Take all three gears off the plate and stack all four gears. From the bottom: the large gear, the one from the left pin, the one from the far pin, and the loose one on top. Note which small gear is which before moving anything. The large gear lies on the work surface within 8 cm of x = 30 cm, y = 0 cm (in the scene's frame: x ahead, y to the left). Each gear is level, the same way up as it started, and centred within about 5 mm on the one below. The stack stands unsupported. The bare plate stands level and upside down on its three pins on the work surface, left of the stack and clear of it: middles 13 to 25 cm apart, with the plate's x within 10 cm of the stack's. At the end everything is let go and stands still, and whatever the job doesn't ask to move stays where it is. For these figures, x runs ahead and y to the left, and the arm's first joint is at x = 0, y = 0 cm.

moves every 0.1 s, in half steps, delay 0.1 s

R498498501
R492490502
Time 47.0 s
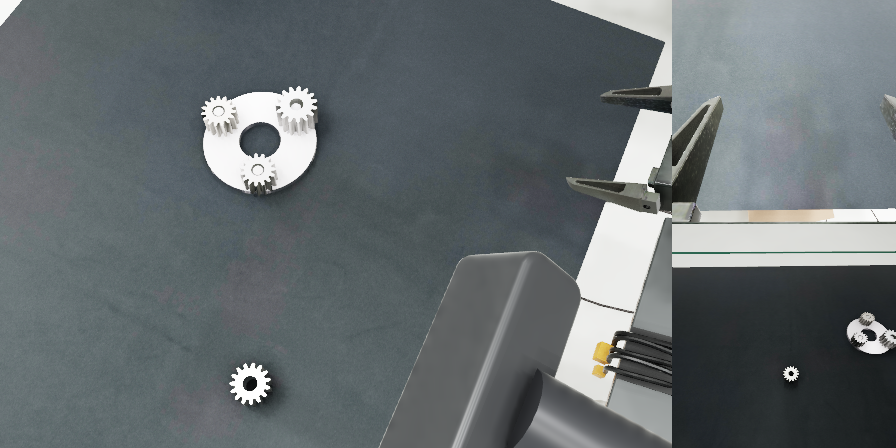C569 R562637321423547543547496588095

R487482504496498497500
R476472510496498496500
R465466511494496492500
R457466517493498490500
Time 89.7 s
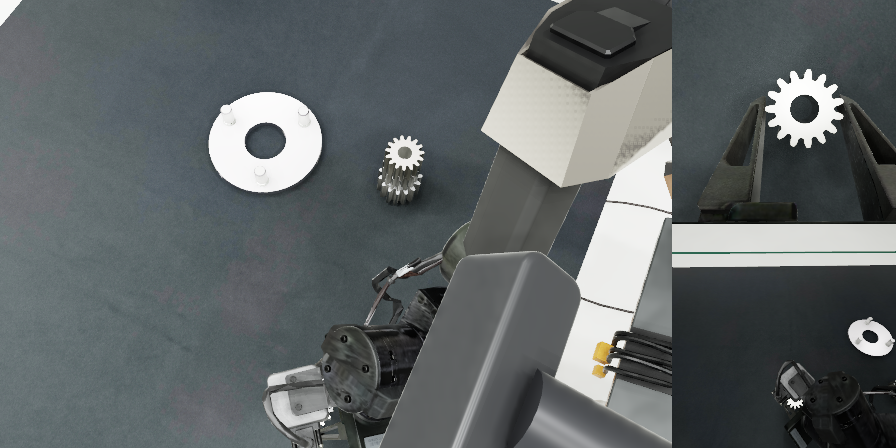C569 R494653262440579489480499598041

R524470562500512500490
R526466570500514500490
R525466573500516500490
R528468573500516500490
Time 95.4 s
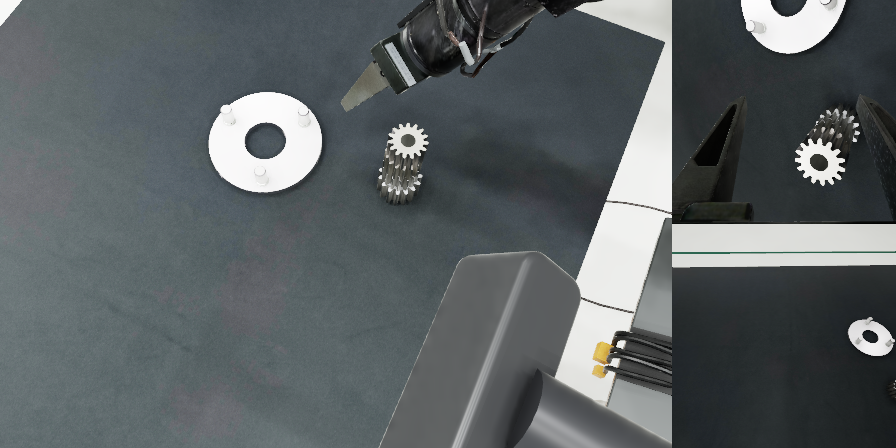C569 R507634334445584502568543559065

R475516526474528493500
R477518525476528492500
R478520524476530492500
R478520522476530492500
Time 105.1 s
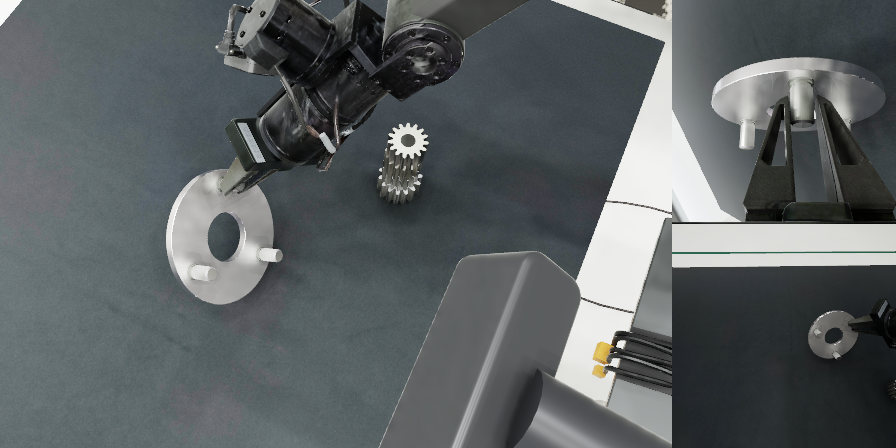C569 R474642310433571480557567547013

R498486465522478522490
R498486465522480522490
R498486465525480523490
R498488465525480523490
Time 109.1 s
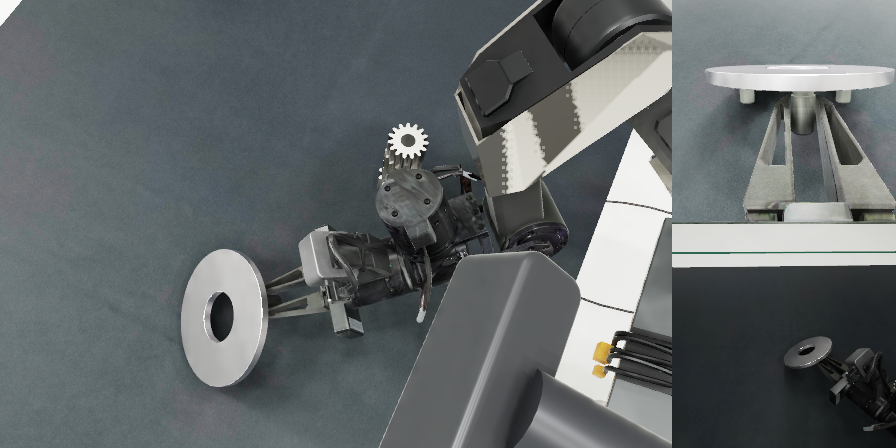C569 R482653284408536484482499598013

R527558505504500480500
R520546504504500485500
R520550504503500483500
R522554505504500480500
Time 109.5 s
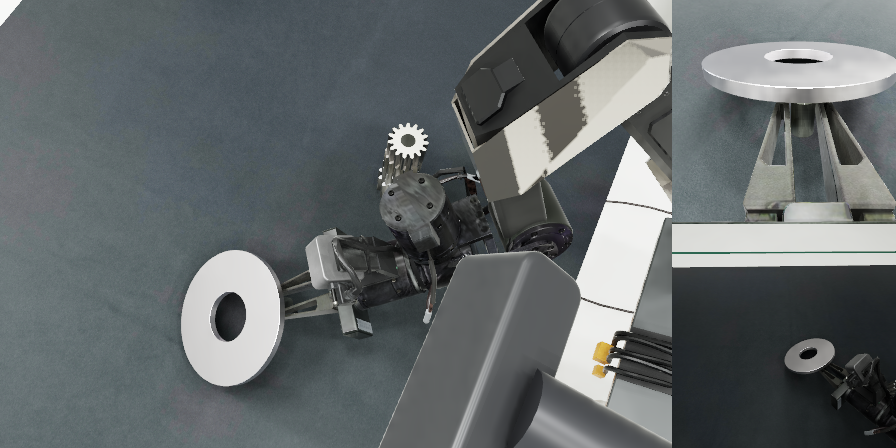C569 R484655284409538484482500598013

R524560504504500480500
R520554504504500480500
R519550502505500482500
R517546503504500485500
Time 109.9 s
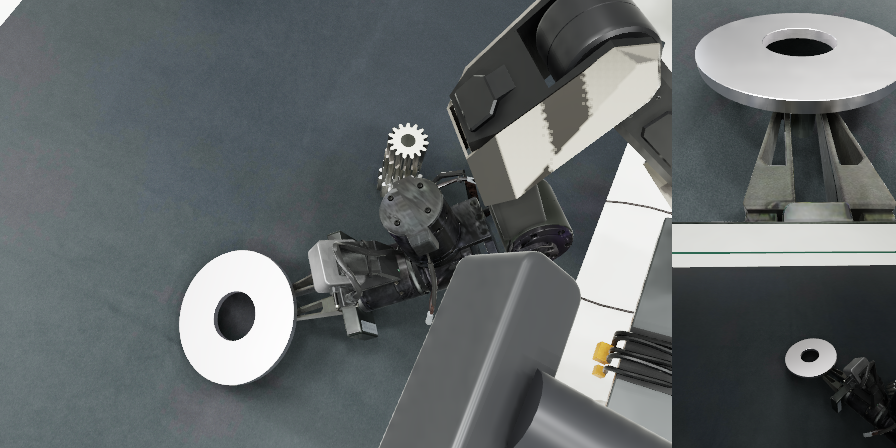C569 R486660285411543484482500598013

R515546504502500486500
R514544502502500486500
R514538502502500486500
R513532500503498487500
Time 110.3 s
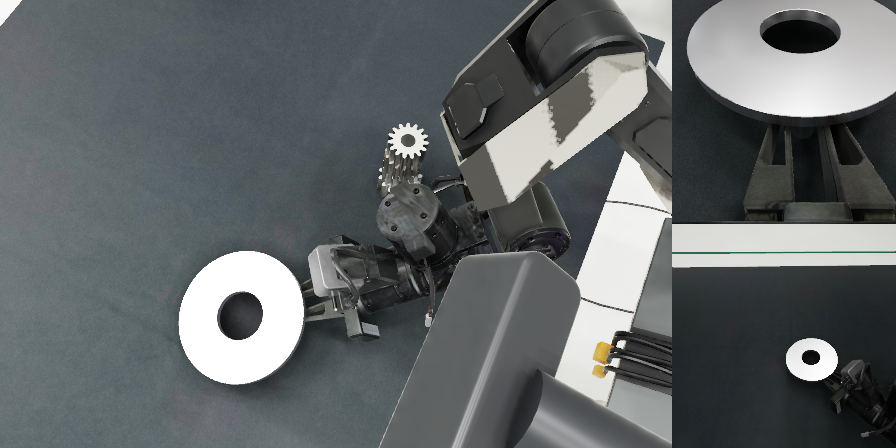C569 R486663285412545485483500598013

R513530500501498488500
R513530500501500488500
R513530503503500487500
R513530500501498488500
R512524501502498490500
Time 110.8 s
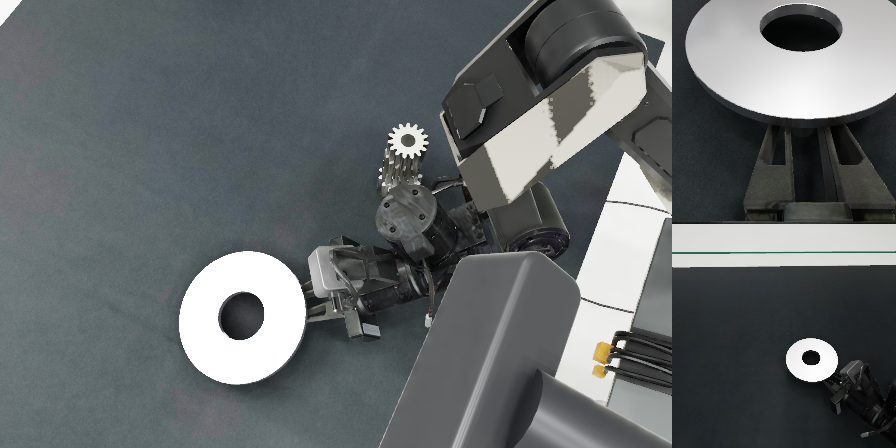C569 R487664285413547484482500598013

R505514502
R503508501
R503506501
R503506501
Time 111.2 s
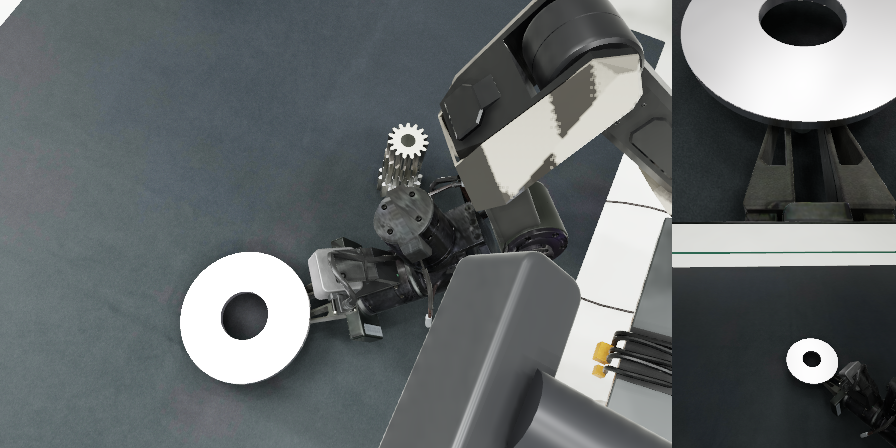C569 R487666285414549484482500598013

R503504501
R502504499
R497496499
R497494499
R497496499
R497496499
R500496500
hold
R498496501
hold
R498498501499502503532
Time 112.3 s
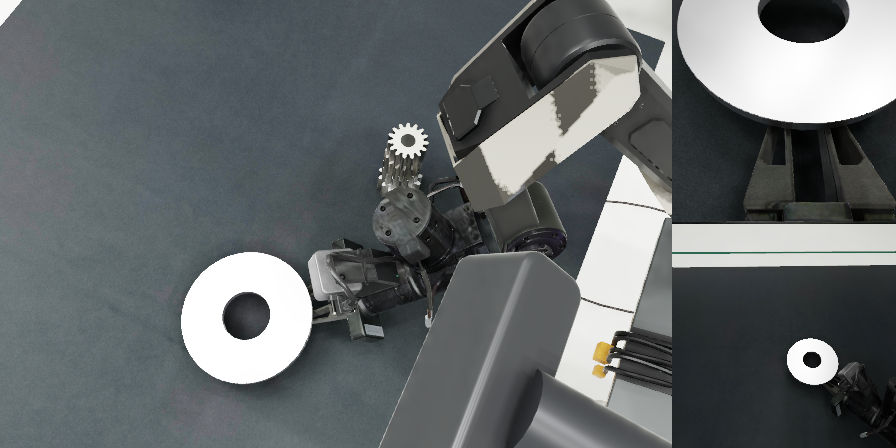C569 R488667285415550485482500598019

R498498501499502503532
R500496500500500500519
R498494501
R496492500
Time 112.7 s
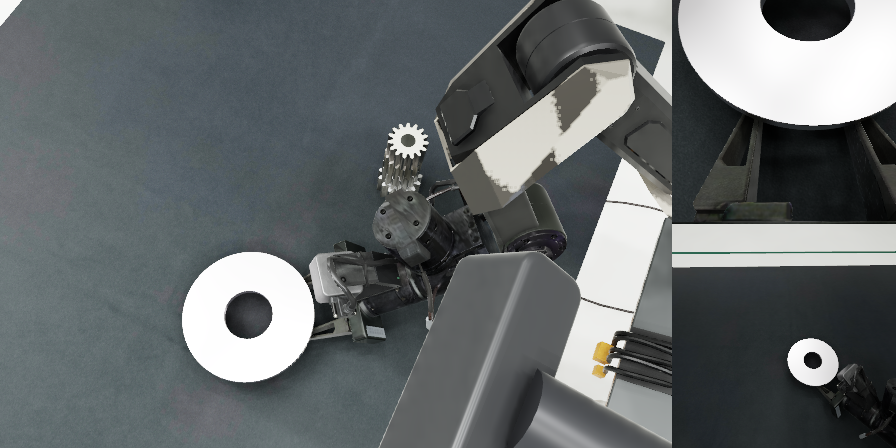C569 R489668285416551485482500598044

R497494499
R498496501
R517494503500500496500
R537492506502500490500
R546468508503500483500
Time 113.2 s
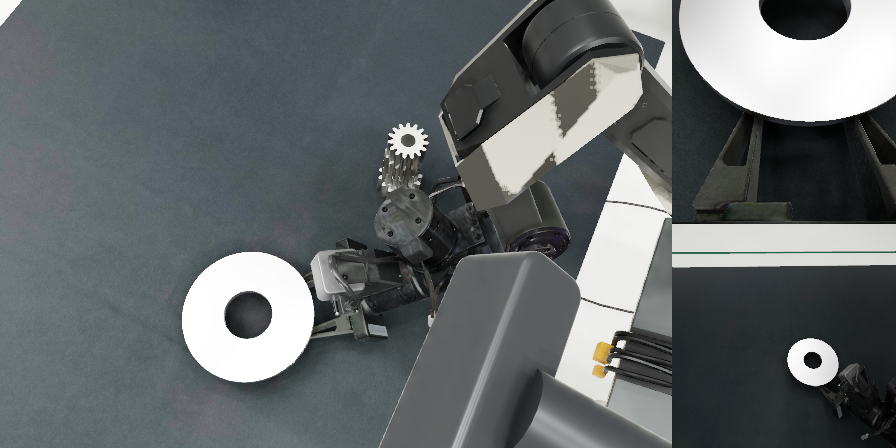C569 R491667286416553485482499598044

R549450509503500479500
R526416507503500487500
R505400506502500495500
R493426504
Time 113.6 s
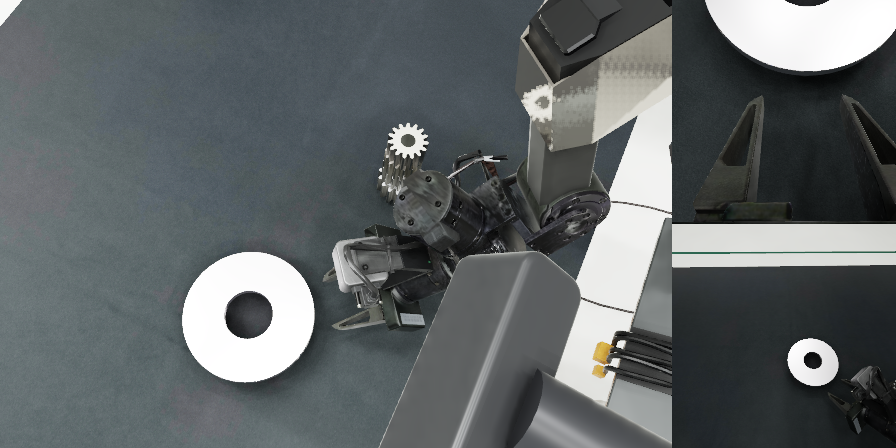C569 R499657287426566486481499598044

R493462504
hold
R504506498
R502506499
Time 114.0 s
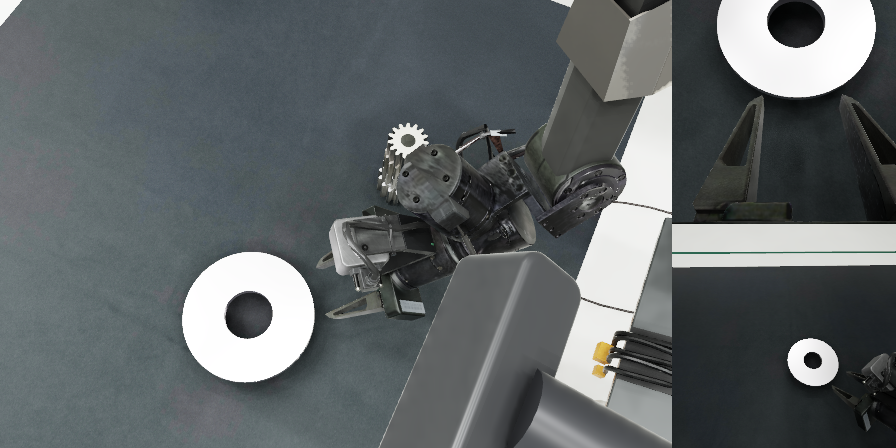C569 R497652287423563486482499598044

R502506499
R500504500
hold
hold
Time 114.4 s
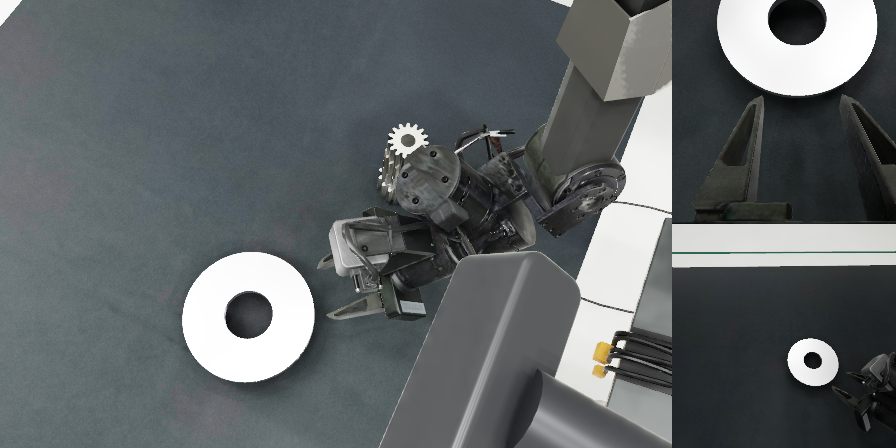C569 R497652287424563486482500598044

hold
hold
hold
hold
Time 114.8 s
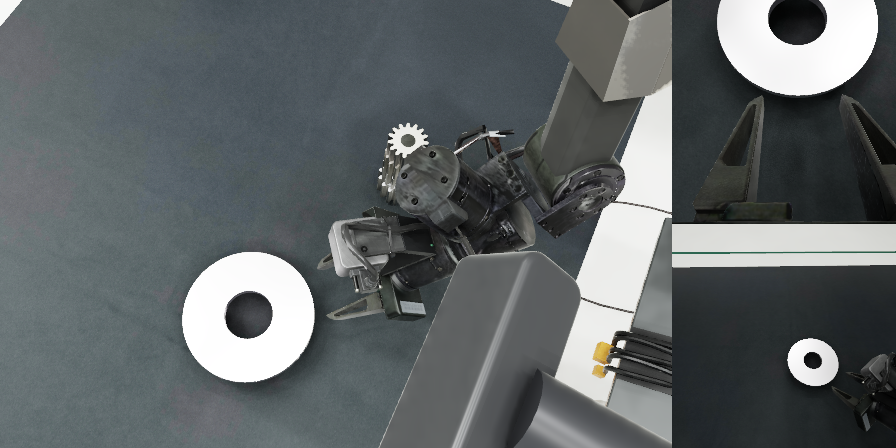C569 R497652287424563486482500598044

hold
hold
hold
hold
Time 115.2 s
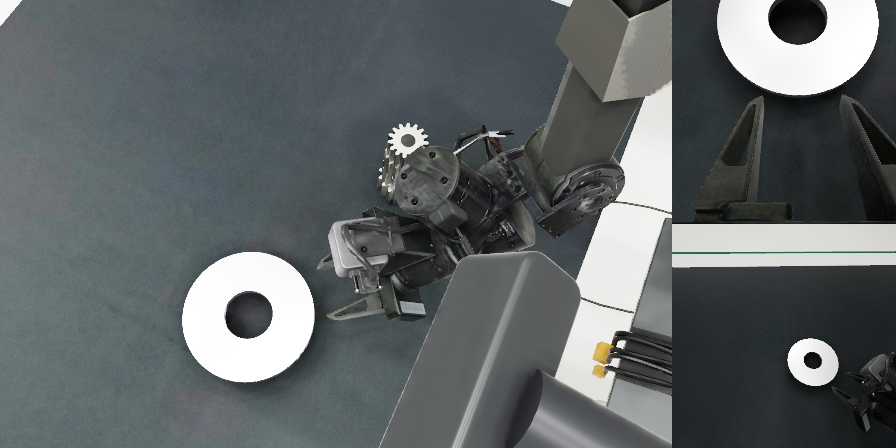C569 R497652287424564486482500598044

hold
hold
hold
hold
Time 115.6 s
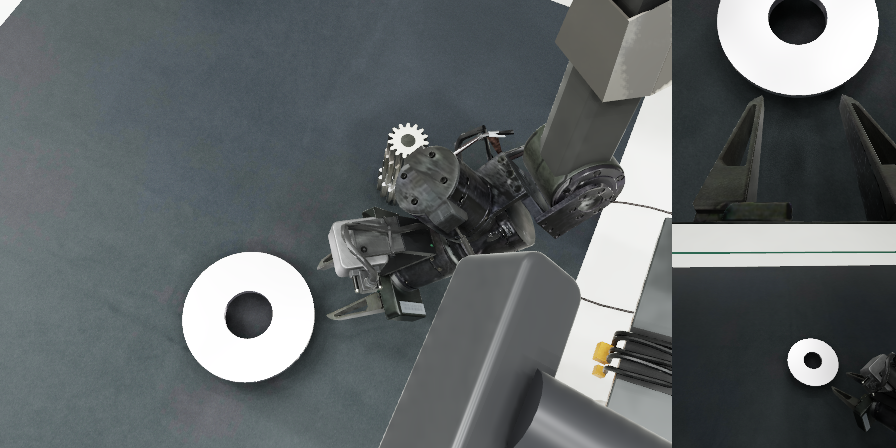C569 R497652287424564486482500598044

done
